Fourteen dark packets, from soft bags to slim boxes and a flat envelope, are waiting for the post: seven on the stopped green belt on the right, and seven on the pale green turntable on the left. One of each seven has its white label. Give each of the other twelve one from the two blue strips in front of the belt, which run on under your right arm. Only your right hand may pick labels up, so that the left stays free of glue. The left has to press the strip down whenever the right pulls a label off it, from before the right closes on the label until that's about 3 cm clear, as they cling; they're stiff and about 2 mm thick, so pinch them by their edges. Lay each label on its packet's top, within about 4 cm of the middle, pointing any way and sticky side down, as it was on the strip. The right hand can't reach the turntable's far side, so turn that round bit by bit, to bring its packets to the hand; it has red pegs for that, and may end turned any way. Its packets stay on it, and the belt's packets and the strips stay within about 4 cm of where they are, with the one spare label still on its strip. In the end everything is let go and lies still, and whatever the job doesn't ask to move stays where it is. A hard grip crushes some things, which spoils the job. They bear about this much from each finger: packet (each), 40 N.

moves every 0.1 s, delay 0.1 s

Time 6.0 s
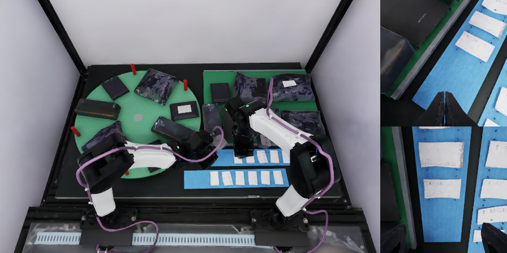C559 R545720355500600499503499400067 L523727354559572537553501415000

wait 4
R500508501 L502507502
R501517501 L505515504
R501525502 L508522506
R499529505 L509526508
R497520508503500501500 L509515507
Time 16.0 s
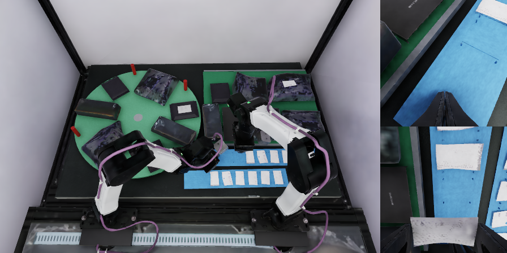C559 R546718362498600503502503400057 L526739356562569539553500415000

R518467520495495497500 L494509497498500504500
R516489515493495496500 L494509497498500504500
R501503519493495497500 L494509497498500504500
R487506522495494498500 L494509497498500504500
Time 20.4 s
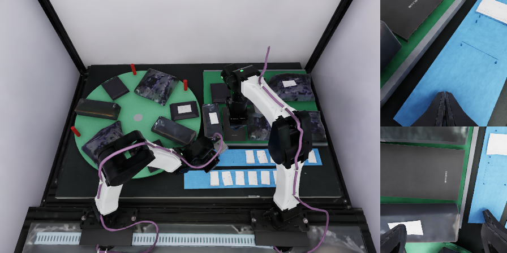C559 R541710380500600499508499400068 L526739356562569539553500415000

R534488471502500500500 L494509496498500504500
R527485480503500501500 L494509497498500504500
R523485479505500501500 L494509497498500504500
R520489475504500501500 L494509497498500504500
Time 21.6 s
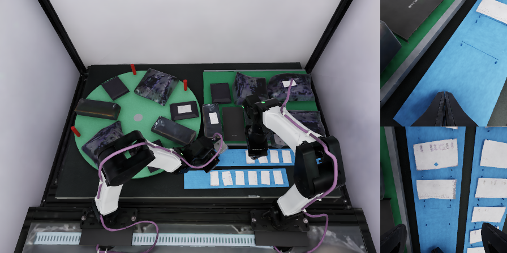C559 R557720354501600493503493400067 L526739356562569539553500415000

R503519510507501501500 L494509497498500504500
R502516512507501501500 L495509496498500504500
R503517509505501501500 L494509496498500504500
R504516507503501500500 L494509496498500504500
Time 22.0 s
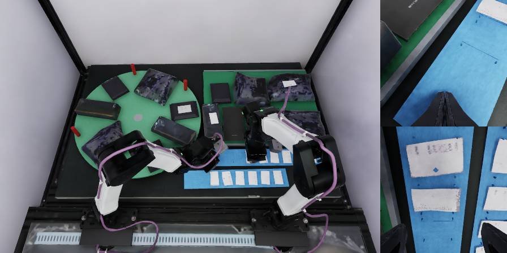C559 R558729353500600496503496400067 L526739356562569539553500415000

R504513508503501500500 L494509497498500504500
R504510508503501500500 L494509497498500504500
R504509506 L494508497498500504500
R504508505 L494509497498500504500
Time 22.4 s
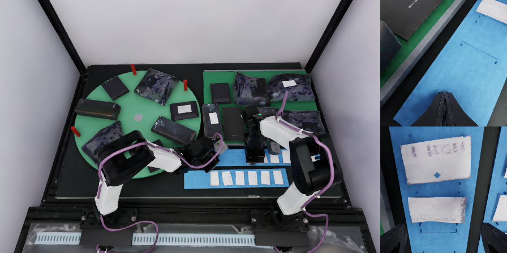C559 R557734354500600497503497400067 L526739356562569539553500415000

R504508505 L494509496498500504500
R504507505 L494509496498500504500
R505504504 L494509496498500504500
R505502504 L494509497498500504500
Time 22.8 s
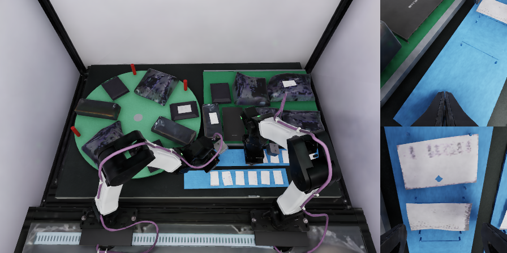C559 R557737354500600498503498400067 L526739356562569539553500415000

R505500503 L494509497498500504500
R505499503 L494509497498500504500
R505499503 L494509497498500504500
R505499502 L494509496498500504500
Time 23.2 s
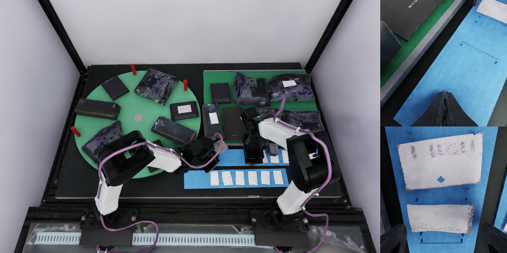C559 R557738355500600498503498400067 L526739356562569539553500415000

R505499502 L494509496498500504500
R504499501 L494509496498500504500
R502499501 L494509497498500504500
L494509497498500504500
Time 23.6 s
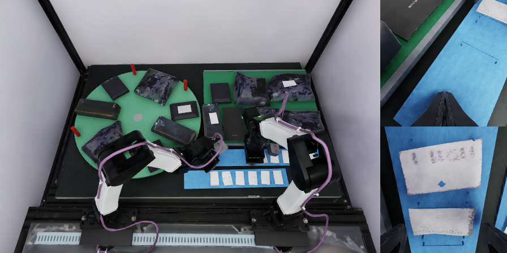C559 R558738355500600498501499400067 L526739356562569539553500415000

L494509497498500504500
L494509496498500504500
L494509496498500504500
R500500500 L494509496498500504500
R499501501 L494509497498500504500
R499502501 L494509497498500504500
R499503500 L494509497498500504500
R499504500 L494509497498500504500
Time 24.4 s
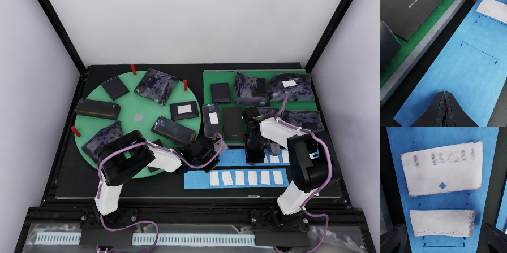C559 R559738355500600499501499400067 L526739356562569539553500415000

R499505499 L494509496498500504500
R499506499 L494509496498500504500
R499507499 L495509496498500504500
R499507499 L494509497498500504500
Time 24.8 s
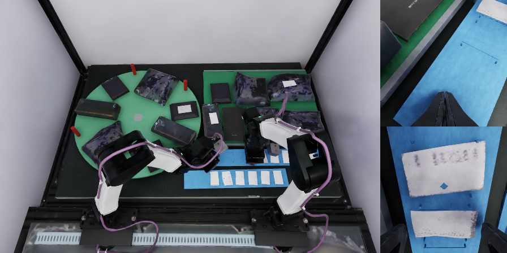C559 R558738355500600500501500400067 L526739356562569539553500415000

R499507499 L494509497498500504500
R499506500 L494509497498500504500
R499506499 L494509496498500504500
R499505499 L494508497498500504500
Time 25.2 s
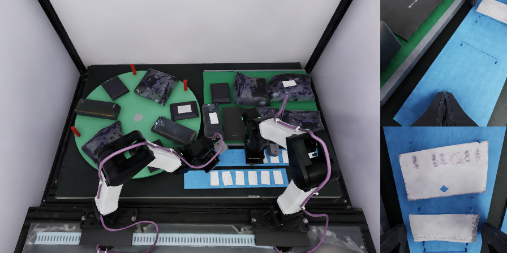C559 R558739355500600500501500400067 L526739356562569539553500415000

R499504499 L494509497498500504500
R499503499 L494508497498500504500
R499503499 L495509496498500504500
R500503499 L495509496498500504500
R500503498 L494509496498500504500
R500503498 L494509497498500504500
R500503498 L494509497498500504500
R500502498 L494509497498500504500
R500502498 L494509497498500504500
R500502498 L494509497498500504500
R500502498 L494509497498500504500
R500502498 L494509496498500504500
R500502498499500500484 L494509496498500504500
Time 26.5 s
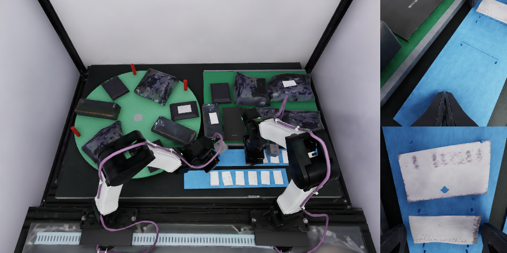C559 R558740355500600500501500400067 L526739356562569539553500415000

R500502498499500500484 L495509496498500504500
R500503498499500500489 L494509497498500504500
R500503497498500500495 L494509497498500504500
R500502497498500500495 L494509497498500504500
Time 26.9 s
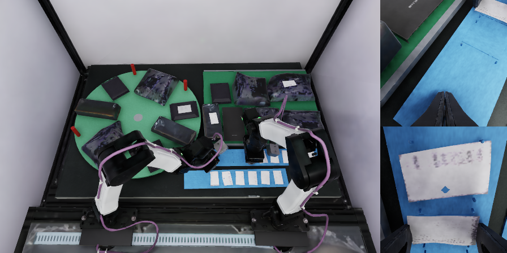C559 R558740356500600500501500400057 L526739356562569539553500415000

R500502497498500500495 L494509496498500504500
R501500498499500500505 L494509496498500504500
R503498499 L494509497498500504500
R502495499 L494509497498500504500
R502492499 L494509497498500504500
R502478499 L494509496498500504500
R502464499 L494509496498500504500
R502465500 L494509496498500504500
R502470501 L494509497498500504500
R502479500 L494509497498500504500
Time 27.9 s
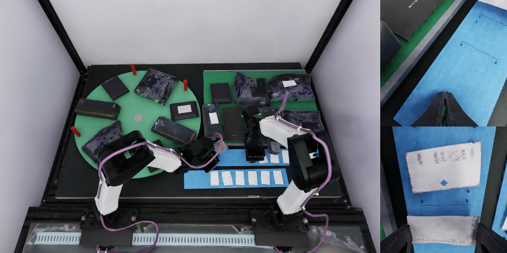C559 R559735355501600498502498400057 L526739356562569539553500415000

R502485499 L494509497498500504500
R501486502 L495509496498500504500
R501486503 L494509496498500504500
R501487504503500501500 L494509497498500504500
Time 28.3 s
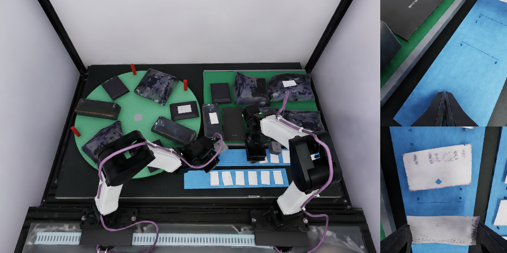C559 R559734354501600496502496400057 L526739356562569539553500415000

R500490505 L494509497498500504500
R500495503 L494509497498500504500
L494509496498500504500
L494509497498500504500
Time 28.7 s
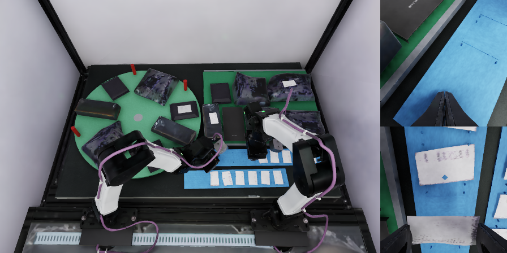C559 R559730356500600499502499400057 L526739356562569539553500415000

L494509497498500504500
L494509497498500504500
L494509496498500504500
L494509496498500504500
L494509496498500504500
R498487503 L494509497498500504500
R497472506 L494509497498500504500
R496461509 L494509497498500504500
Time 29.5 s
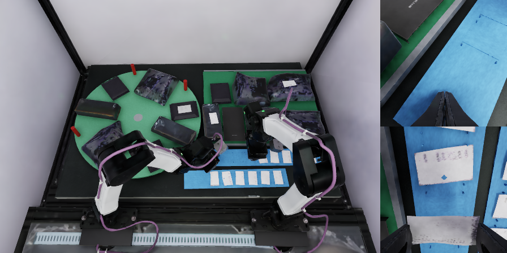C559 R559730355500600499502499400057 L526739356562569539553500415000

R494459515 L494509496498500504500
R493463516 L494509496498500504500
R493472513496501499500 L494509496498500504500
R491485518494501499500 L495505497498500504500
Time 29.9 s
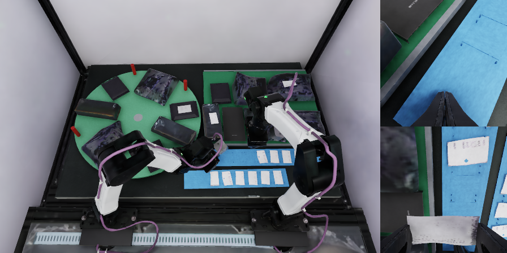C559 R557715364499600504502504400057 L526739356562569539553500415000

R489495522494500499500 L495500498498500504500
R487498527495500499500 L496498498498500504500
R484502532496500499500 L495491497498500504500
R483506533496500499500 L495483496498500504500
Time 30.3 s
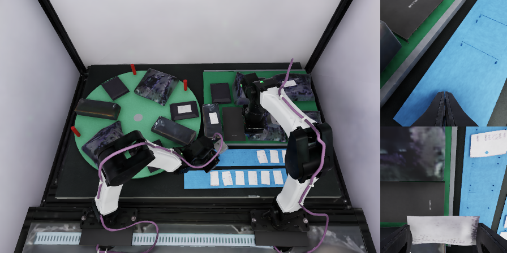C559 R554712374500600502502502400057 L526739356561569538553500415000

R484508529497501499500 L494480497498500503500
R485517526497501499500 L498465499
R485522524497501500500 L505450502
R483527527 L511436504503501497500
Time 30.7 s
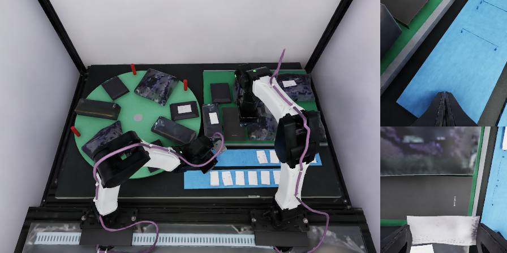C559 R551714385500600501502501400057 L522739354555576535553500415000

R485522519 L516436508505501493500
R486526515 L537432514508502488500
R488516508 L543434517510502484500
R488510508 L545436519511502482500
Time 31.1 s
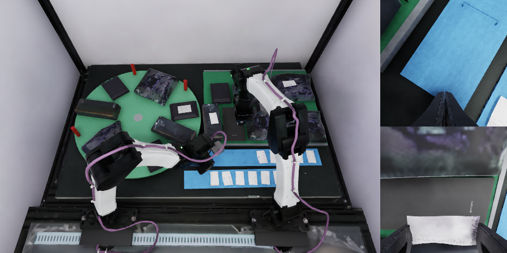C559 R549721390501600497502497400057 L518737351546584529553500415000

R486518512 L552440518511502482500
R487515511 L546446517510502483500
R488514509 L546446518511502482500
R487520510 L552442518511502482500
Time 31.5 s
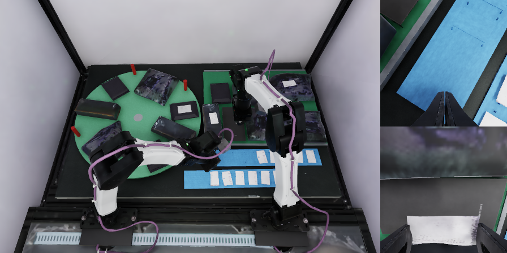C559 R549724392501600497502497400057 L523734351547583528551500414000

R487515509 L547444518510502482500
R488514508 L546443518511502482500
R489514505 L550455517510502482500
R489513504 L557466517510503482500
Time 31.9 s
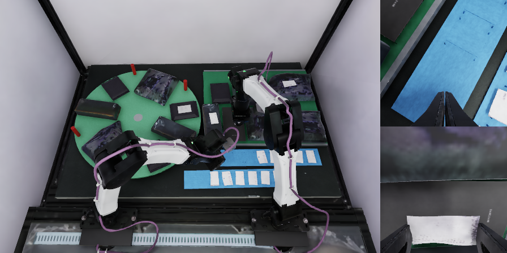C559 R548728394501600497502497400057 L527733352548583528550500413000

R489516503 L568474518510504482500
R490516501 L561467517511503481500
R491516498 L553453518512502479500
R491517497 L541451517511501480500
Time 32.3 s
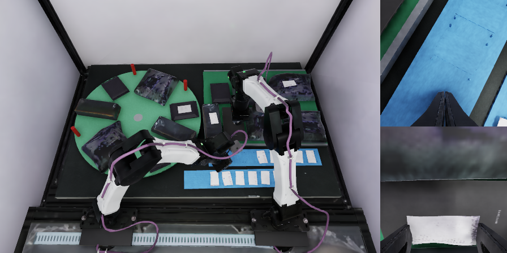C559 R548729395500600500502500400057 L535739352547584526548500412000

R491520497 L537450517510501481500
R491520497 L537450517510501481500
R491519497 L537450516510501481500
R491517497 L536452516510501482500
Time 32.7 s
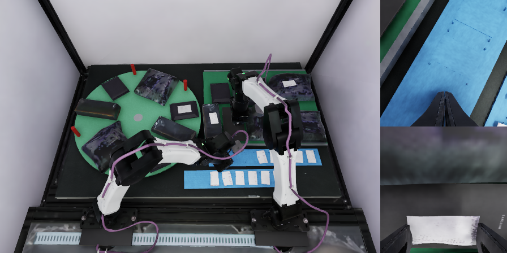C559 R548731395500600500502500400057 L536739352548584526548500412000

R491514497 L531458513509501483500
R491513497499501500518 L523466510507501487500
R491512497499501500518 L514475507505500490500
R491512496498501500514 L510480505504500493500
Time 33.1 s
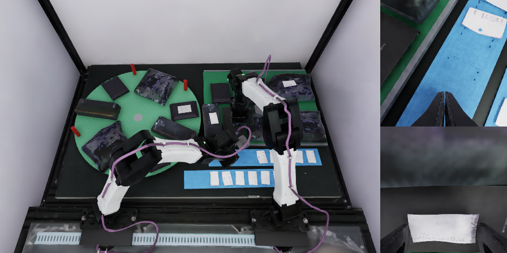C559 R548732396500600500502500400066 L542732355556577530547500412000

R492512496 L507483504503500494500
R492512496 L504486502502500496500
R493510496 L502492501
R495490497
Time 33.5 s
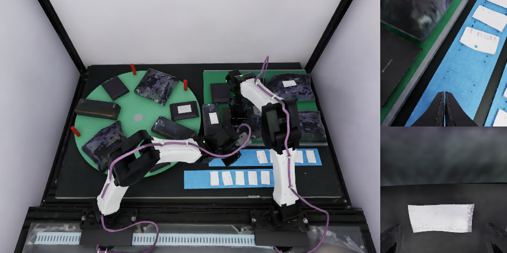C559 R547734395500600499502499400073 L545728356561573533547500412000

R498471499 L498504499
R500455500 L498505499
R500455501 L498505499
R507455489500500500495 L498505499
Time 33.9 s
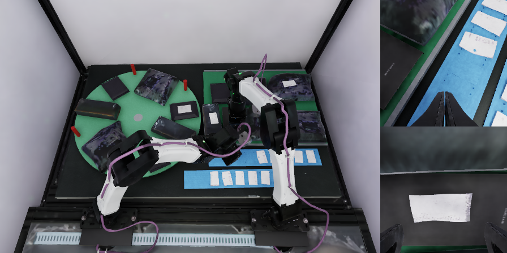C559 R545732395501600498501498400073 L545726357562571533547500412000

R514456477499500500495 L498505499
R519450469 L498505499
R516453476 L498505499
R519462472 L498505499
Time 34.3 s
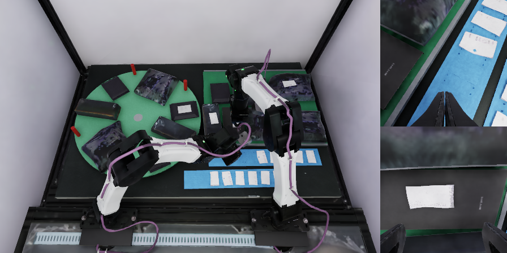C559 R546722391501600497501497400069 L545726357562571533547500412000

R525474467 L498504499
R532482459 L498504499
R527481472 L498504500
R525480477505498502500 L499503500
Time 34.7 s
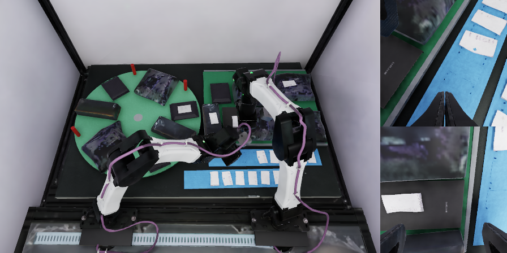C559 R552717380502600494500494400069 L545726357561572533547500412000

R524484476506498502500 L499503500
R527488469504498501500 L499503500
R529492466504498501500 L500502501
R528497466504497501500 L500501503
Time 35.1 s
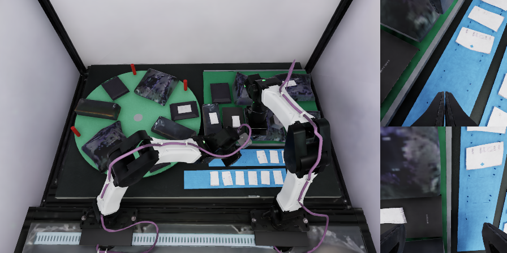C559 R559716372501600495499495400069 L545727355561573531546500411000

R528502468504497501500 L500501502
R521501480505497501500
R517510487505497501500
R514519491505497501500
